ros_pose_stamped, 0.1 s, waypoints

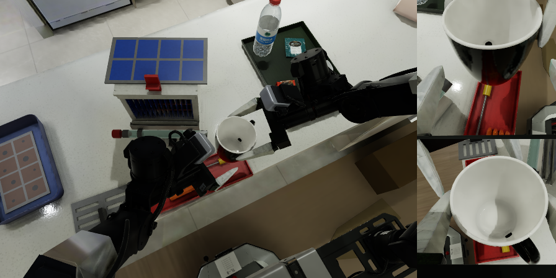R 346 -100 199, 17 90 -41, 98 -21 -5, 88. L 334 -45 187, 18 -90 -41, -98 -20 -1, 98. Camera 174 48 717, 34 -16 -93, -42 -91 0
right_pose: {position: {x: 0.3464, y: -0.1004, z: 0.1986}, orientation: {x: -0.660, y: -0.516, z: -0.411, w: 0.358}}
right_gripper: {position: 0.0884}
left_pose: {position: {x: 0.3340, y: -0.0455, z: 0.1869}, orientation: {x: 0.646, y: -0.534, z: 0.424, w: 0.342}}
left_gripper: {position: 0.0980}

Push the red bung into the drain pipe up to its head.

right_pose: {position: {x: 0.3603, y: -0.1179, z: 0.1986}, orientation: {x: -0.656, y: -0.518, z: -0.418, w: 0.355}}
right_gripper: {position: 0.0604}
left_pose: {position: {x: 0.3508, y: -0.0092, z: 0.1869}, orientation: {x: 0.652, y: -0.532, z: 0.422, w: 0.339}}
left_gripper: {position: 0.0988}
